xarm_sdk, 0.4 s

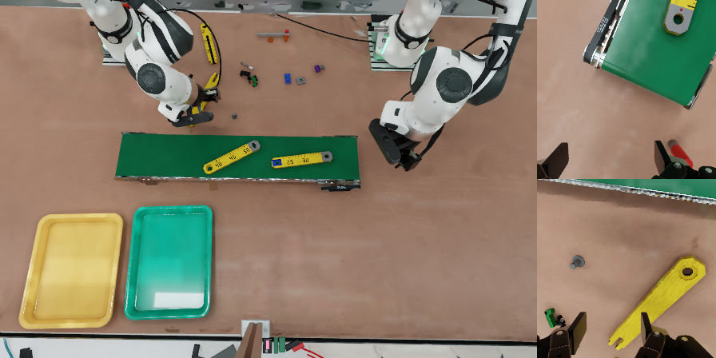R 271 -185 83, -38 19 -90, 10 -96 -25, 60. L 487 386 157, 0 0 -100, -91 -42 0, 89. Camera 865 19 1036, -32 1 -95, -1 100 1
right.set_servo_cartesian([271.2, -184.8, 82.9, -164.6, 20.5, 11.1])
right.set_gripper_position(577)
left.set_servo_cartesian([487.2, 385.7, 157.5, 179.9, 0.2, -65.4])
left.set_gripper_position(849)

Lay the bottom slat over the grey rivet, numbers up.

right.set_servo_cartesian([262.1, -222.7, 86.7, -175.0, 27.3, -11.9])
right.set_gripper_position(579)
left.set_servo_cartesian([487.1, 385.6, 157.5, 179.9, 0.2, -65.4])
